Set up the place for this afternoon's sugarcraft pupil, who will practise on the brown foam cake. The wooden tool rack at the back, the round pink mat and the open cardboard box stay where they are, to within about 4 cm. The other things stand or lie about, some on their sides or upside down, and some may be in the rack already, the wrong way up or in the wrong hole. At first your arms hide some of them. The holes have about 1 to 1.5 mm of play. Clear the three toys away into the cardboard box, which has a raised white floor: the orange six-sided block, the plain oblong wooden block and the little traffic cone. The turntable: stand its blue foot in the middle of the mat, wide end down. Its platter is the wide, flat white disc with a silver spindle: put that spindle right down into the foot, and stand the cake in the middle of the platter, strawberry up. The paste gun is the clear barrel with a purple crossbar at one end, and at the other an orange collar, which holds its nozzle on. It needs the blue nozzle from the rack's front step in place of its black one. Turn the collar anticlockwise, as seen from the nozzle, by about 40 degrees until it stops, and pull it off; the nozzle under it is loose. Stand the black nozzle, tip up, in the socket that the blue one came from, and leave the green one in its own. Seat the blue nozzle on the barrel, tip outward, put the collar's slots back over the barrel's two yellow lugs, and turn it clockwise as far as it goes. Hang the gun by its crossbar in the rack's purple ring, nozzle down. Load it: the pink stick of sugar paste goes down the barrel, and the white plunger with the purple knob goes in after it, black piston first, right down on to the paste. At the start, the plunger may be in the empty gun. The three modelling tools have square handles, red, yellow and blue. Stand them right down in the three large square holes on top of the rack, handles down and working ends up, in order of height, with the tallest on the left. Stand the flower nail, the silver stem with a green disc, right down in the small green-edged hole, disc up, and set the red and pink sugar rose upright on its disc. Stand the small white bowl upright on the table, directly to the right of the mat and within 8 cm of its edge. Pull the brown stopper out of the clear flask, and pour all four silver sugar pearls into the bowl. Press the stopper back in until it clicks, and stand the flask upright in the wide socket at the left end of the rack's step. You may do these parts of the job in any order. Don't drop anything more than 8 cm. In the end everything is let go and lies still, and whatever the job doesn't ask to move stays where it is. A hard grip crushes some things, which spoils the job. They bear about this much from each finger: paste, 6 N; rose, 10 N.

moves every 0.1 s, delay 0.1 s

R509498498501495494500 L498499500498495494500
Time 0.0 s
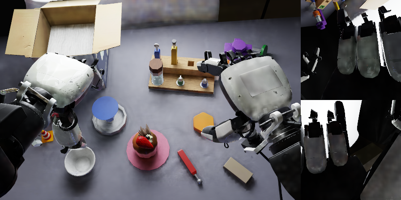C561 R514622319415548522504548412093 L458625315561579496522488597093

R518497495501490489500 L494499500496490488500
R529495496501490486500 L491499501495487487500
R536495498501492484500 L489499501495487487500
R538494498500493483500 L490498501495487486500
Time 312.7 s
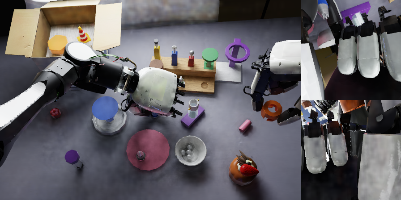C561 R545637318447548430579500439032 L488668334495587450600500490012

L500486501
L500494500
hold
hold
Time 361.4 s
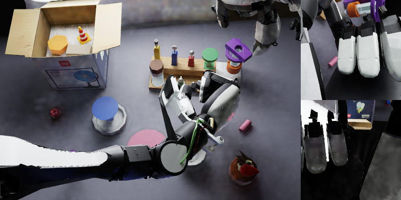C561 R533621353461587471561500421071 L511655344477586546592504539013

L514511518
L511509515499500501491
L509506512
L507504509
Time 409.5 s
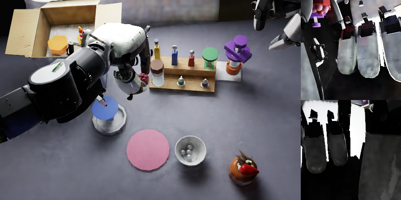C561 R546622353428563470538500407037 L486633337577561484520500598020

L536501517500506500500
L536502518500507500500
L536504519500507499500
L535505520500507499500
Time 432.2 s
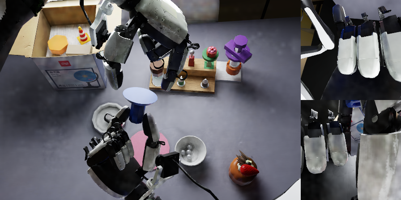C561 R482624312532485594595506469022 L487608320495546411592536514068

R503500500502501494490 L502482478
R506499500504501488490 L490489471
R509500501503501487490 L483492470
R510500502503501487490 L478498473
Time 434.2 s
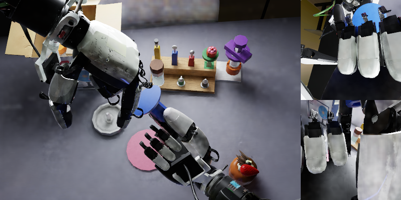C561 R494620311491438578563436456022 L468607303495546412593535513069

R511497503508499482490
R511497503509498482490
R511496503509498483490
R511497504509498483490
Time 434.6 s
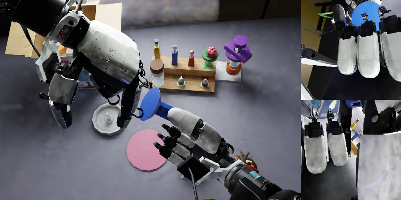C561 R497620311471434569547427450022 L468607303495546412593535513069

R511497503509498483490
R511497503509498483490
R510497503509497484490
R509497503509497484490
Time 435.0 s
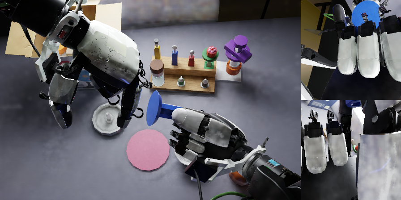C561 R499620311452435559531424442022 L468607303495546412593535513069

R509498504509497484490
R510497504509496484490
R509497504509495485490
R509498504509495485490
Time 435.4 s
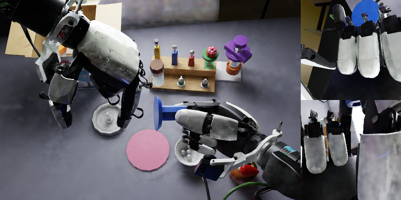C561 R502620311433442547518427434022 L468607303495546412593535513069

R508499504510495485490
R508498504510494486490
R507498505510493486490
R507500506509492487490
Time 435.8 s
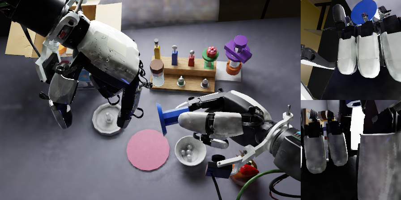C561 R503620310417453531509433426022 L468607303495546412593535513069

R506500505509492488490
R504501505510491487490
R503501504509491488490
R501501504509489490490
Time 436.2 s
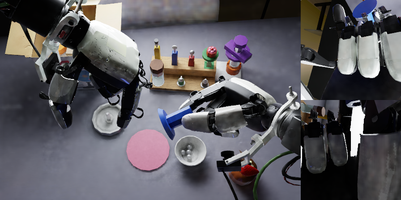C561 R505622311406468513508443418022 L468607303495546412593535513069

R501502504509489490490
R500503505509488490490
R498504503508487491490
R496505502508487491490
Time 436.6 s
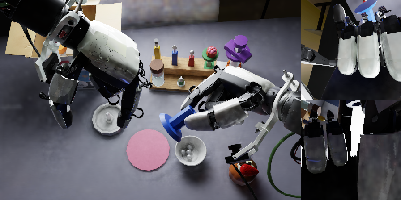C561 R505623311402484494513453413022 L468607303495546412593535513069

R496505502509486492490
R494505502508486493490
R494505502508486494490
R493506502508485494490
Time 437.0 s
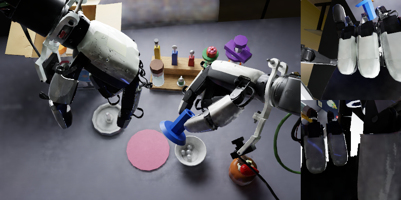C561 R504626312404500473525462411022 L468607303495546412593535513069

R493507502508485493490
R492507501508484494490
R491507500508484494490
R490508501507484495490
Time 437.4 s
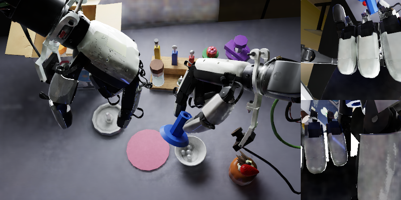C561 R503630312412515454540470413022 L468607303495546412593535513069

R489508501508483495490
R489509500508483496490
R489509499508483496490
R489510499507483496490
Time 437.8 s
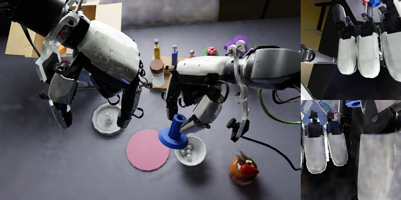C561 R501634312427530439557477421022 L468607303495546412593535513069

R488511500508483497490
R487511499507483498490
R487512498507483498490
R487513498507482498490
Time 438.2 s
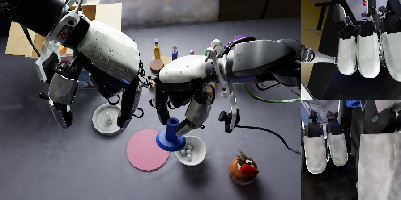C561 R498639313445542428573483434022 L468607303495546412593535513069

R486514498507482498490
R486515498507482499490
R485515497507482500490
R485516497507483500490
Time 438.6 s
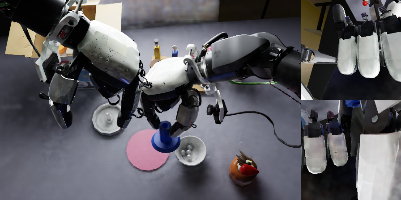C561 R494644313465554423587488452022 L468607303495546412593535513069

R485517497507483501490
R484518497507482502490
R484519496507482502490
R485519496506484502490
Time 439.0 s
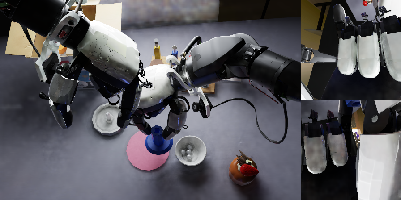C561 R489650314483564425596494473022 L468607303495546412593535513069

R486516496504487502490
R488513497503489502490
R492508498501493502490
R495507497500497501490
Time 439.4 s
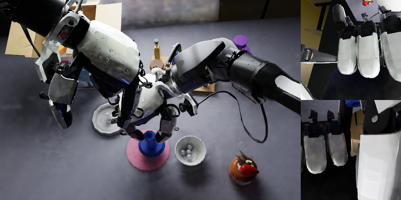C561 R485656314494570429599497489022 L468607303495546412593535513069

R497508498500498501490
R497509498500498501490
R497508499500498501490
R497507498500498501490
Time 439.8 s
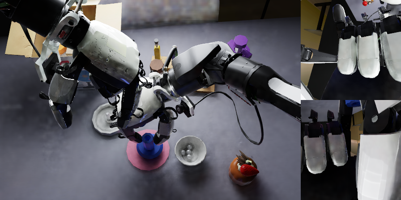C561 R484659314496571430600499492022 L468607303495546412593535513069

R497507498500498501490
R497505498
R498502498
R499500498
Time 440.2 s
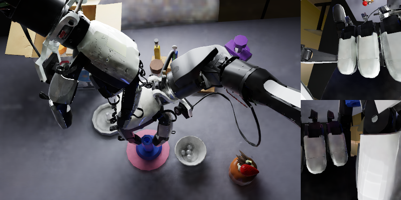C561 R483661313497572430600499494022 L468607303495546412593535513069

hold
hold
hold
hold
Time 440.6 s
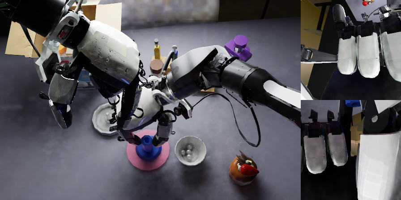C561 R483661313497571430600499494022 L468607303495546412593535513069

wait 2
R499502500
R499503500
R499504500
R499504500
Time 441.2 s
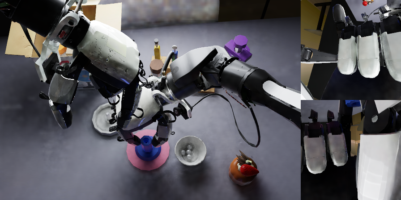C561 R483661313496571430600500495022 L468607303495546412593535513069

R500503500
R500502500
R500502500
R500502499
R500502499
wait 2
R501501500500500500521 L487500500502493498500
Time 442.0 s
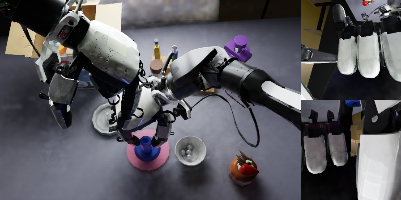C561 R483662313496571429600500495022 L468607303495546412593535513069

R501501500500500500521 L475500500504487497500
R501501500500500500513 L465501500505483496500
R500499500500500500509 L464502500506482496500
R499498501500500501507 L466501499506482495500
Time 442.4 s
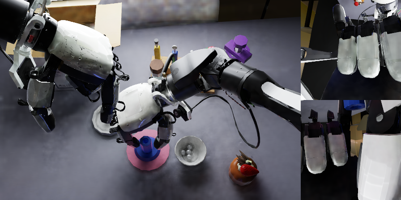C561 R483662313496571429600500495031 L460607303511551415591530529069

R500499501500500501505 L467500499506483495500
R499490503500500500505 L466501499505483496500
R498480505 L466501498505483496500
R491471511503503500496 L479501498503489497500
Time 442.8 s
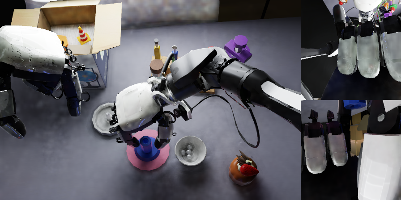C561 R483661313497571429600499495033 L447607304533555424583522552069

R485467516505506500500 L492501498501496499500
R488477511504504501500
R482485513506507501494
R477490517507511499494
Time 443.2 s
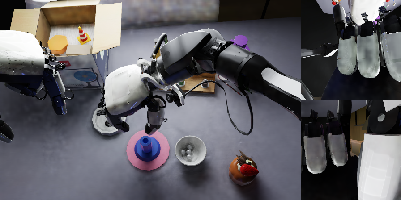C561 R478651318493574433599499488033 L443607304539556427579519558069

R477491515507509500500
R471496515507509500491
R471505515507510499492
R472508513507509500494
